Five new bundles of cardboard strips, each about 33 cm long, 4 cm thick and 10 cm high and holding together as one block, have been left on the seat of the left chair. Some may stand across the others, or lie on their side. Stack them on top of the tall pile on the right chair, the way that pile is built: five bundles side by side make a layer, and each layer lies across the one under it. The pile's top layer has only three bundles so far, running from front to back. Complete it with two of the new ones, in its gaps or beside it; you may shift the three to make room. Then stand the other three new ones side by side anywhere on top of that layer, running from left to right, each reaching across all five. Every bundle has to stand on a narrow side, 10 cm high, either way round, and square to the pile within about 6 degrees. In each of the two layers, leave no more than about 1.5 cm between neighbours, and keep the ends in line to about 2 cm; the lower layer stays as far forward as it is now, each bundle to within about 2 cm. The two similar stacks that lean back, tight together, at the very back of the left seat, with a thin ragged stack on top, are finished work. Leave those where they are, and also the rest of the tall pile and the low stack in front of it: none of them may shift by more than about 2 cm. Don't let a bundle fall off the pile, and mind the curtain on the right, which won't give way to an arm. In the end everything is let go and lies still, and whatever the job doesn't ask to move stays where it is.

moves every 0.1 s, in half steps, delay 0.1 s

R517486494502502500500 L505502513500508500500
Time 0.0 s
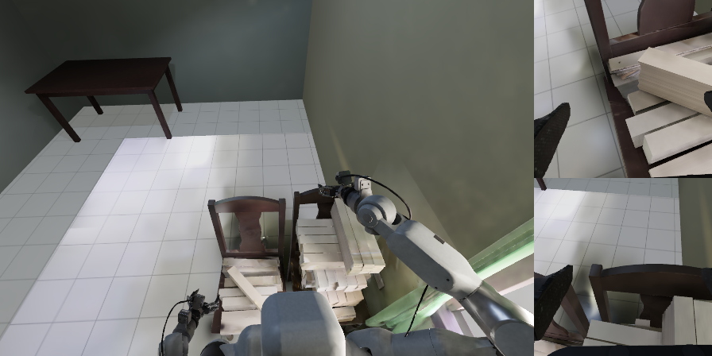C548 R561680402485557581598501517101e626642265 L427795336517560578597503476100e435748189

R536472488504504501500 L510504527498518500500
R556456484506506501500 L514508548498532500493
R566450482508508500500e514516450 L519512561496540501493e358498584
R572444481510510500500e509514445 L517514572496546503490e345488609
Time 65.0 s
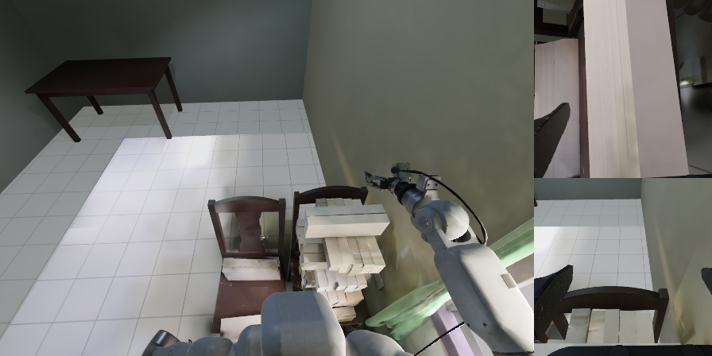C548 R597652391497544590600501503101e612637234 L473869304544544578504586450101e395761273

L498488529
L497480517e486484493
L499478506e483484487
L499476504
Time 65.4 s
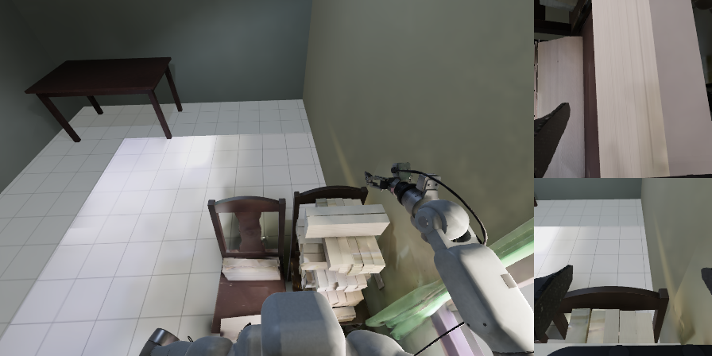C548 R597652391497544590600501503101e612637234 L473866309544543579504587450101e394759274

L501474504
L502466508
L502462512504504497500
L503458516503508493500
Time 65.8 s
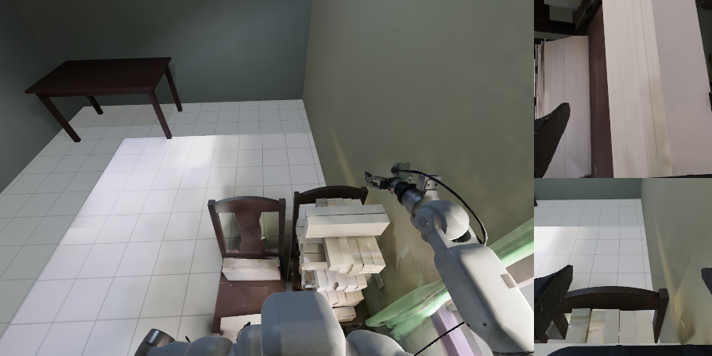C548 R597652391497544590600501503101e612637234 L473862308544544578503586449101e391755273

L499464516498512490488
L499468516496516489488
L496474521483518485479
L495480527472516483485
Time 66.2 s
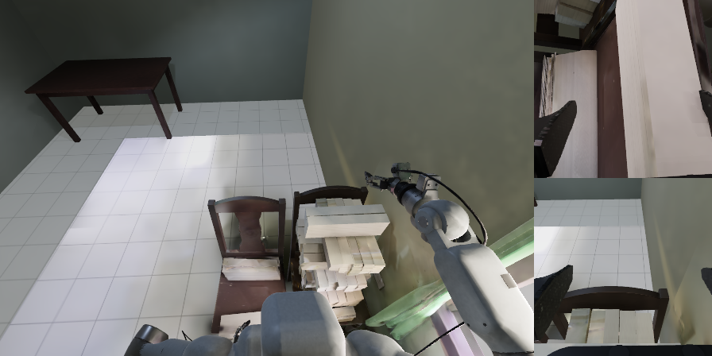C548 R597652391497544590600501503101e612637234 L473857309555545570504583444089e386747276

L495478536471512486479e468432503
L497480537471512486485e475440497
L496478542469504488478
L495482544466500495485
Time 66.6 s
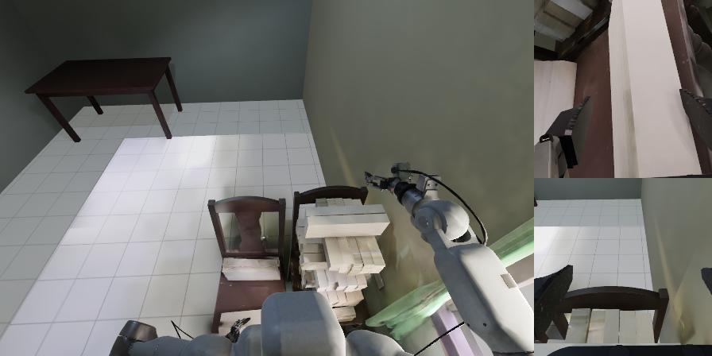C548 R597652391497544590600501503101e612637234 L472855311566554551505565424066e380734277

L499482545464498495483
L500482549464498495490
L500482557464498495500
L497484564465500497500
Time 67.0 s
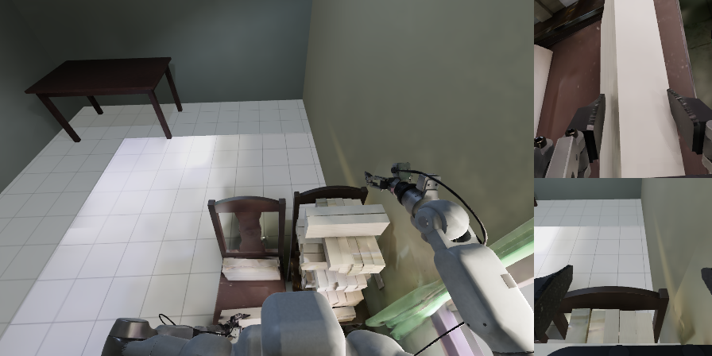C548 R597652391497544590600501503101e612637234 L472854316568565533507539408048e378727278

L495488564467500497500
L496492562469500496500e507506523
L496498550471500498504e509512523
L497502546475498499500
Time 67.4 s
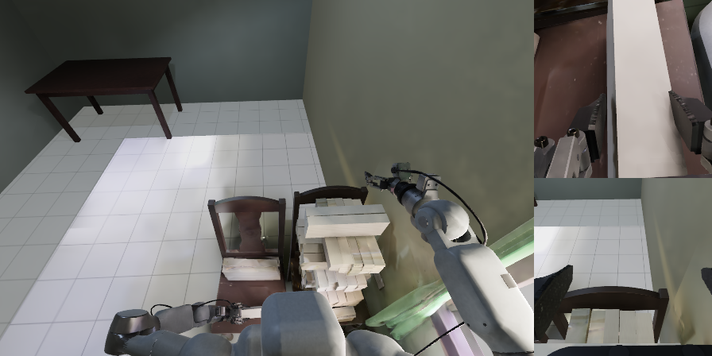C548 R597652391497544590600501503101e612637234 L471853325570570514508512401048e379725283

L496504531482500500500
L498502521490500500500
L498502511
L499500506
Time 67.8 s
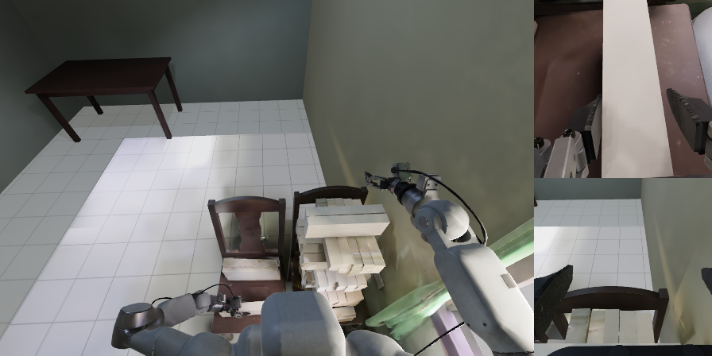C548 R597652391497544590600501503101e612637234 L471854329570571506508501400051e381727287

L501498506
L503498505
L501498506
hold
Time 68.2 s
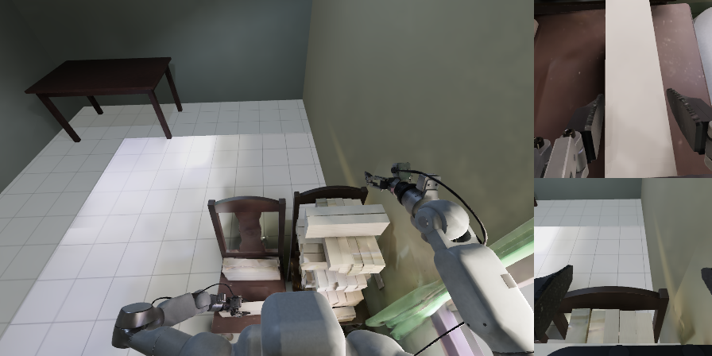C548 R597652391497544590600501503101e612637234 L471854330570571506508500400051e381727287

hold
hold
hold
L500500500500500500524
L500500500500500500524
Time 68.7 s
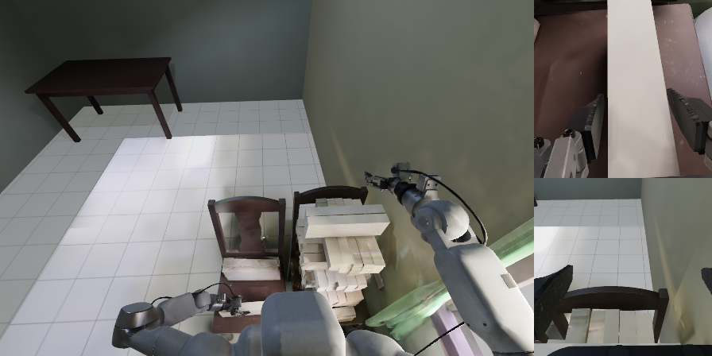C548 R597652391497544590600501503101e612637234 L471854330570571506509501400054e381727287

L500500500500500500517
L500500500500500500505
hold
hold
